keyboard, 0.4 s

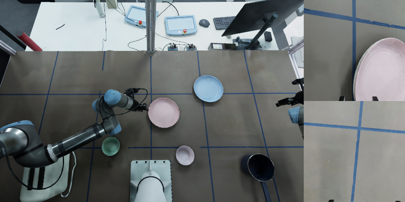R 808 865 260, -2 100 -2, 100 2 9, 88. L -51 977 258, 52 86 0, 86 -52 -1, 43. Camera 1068, 0 95 31, 100 0 0

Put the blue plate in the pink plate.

L> a44 r49 w1 z45
